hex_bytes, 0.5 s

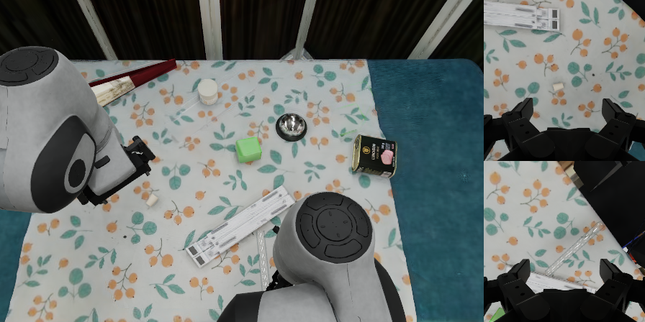R 97 638 58, 3 100 -2, -63 0 -78, 85. L -214 624 207, 3 100 -8, -78 -2 -62, 85. Camera 825, 1 92 38, 100 -1 0

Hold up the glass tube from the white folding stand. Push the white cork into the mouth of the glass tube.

7538E5AC27E57F7BA400074670FA8377C857C9A003
